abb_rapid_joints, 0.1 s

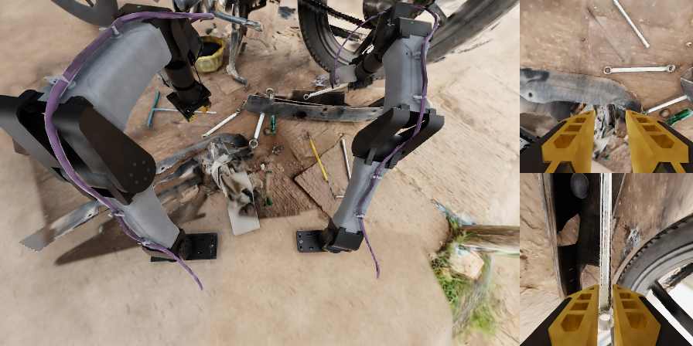R joints -13 144 153 -69 2 -111, 571 -378 177, 48 -14 -87, 87 16 46, 13. L joints -10 119 115 -80 -8 -53, 418 190 188, 12 12 -98, 68 -73 -1, 35. Camera 60 3 589, 33 -3 -94, -4 -100 2
T_ROB_R: MoveAbsJ [-13.0,144.2,152.7,-68.6,1.8,-110.7], vmax, fine, tool0;
T_ROB_R: g_MoveTo 12.6;
T_ROB_L: MoveAbsJ [-9.7,119.0,114.9,-80.1,-8.2,-52.6], vmax, fine, tool0;
T_ROB_L: g_MoveTo 34.9;

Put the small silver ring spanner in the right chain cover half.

T_ROB_R: MoveAbsJ [-13.3,148.7,154.9,-70.4,1.1,-111.8], vmax, fine, tool0;
T_ROB_R: g_MoveTo 0.0;
T_ROB_L: MoveAbsJ [-9.1,118.0,113.9,-78.6,-10.7,-51.1], vmax, fine, tool0;
T_ROB_L: g_MoveTo 35.8;
